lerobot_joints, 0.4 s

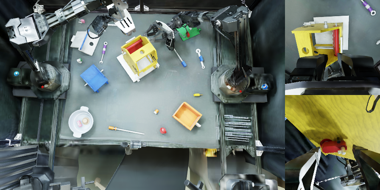R joints -51 35 17 -85 -88 -109, 191 -29 148, -57 82 2, -67 -48 56, 50. L joints 25 13 -23 -9 95 169, 154 55 275, -12 -11 -99, 83 53 -16, 18. Camera -267 -11 1064, 19 0 -98, 2 -100 1
{"right_j1.pos": -51.4, "right_j2.pos": 34.8, "right_j3.pos": 17.0, "right_j4.pos": -85.0, "right_j5.pos": -88.4, "right_j6.pos": -109.1, "right_grip.pos": 80, "left_j1.pos": 25.2, "left_j2.pos": 12.7, "left_j3.pos": -22.9, "left_j4.pos": -8.5, "left_j5.pos": 95.5, "left_j6.pos": 169.5, "left_grip.pos": 28}

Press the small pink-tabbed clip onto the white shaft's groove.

{"right_j1.pos": -54.1, "right_j2.pos": 34.8, "right_j3.pos": 17.0, "right_j4.pos": -87.0, "right_j5.pos": -89.9, "right_j6.pos": -108.7, "right_grip.pos": 80, "left_j1.pos": 26.4, "left_j2.pos": 8.1, "left_j3.pos": -15.1, "left_j4.pos": -5.5, "left_j5.pos": 91.1, "left_j6.pos": 154.0, "left_grip.pos": 62}
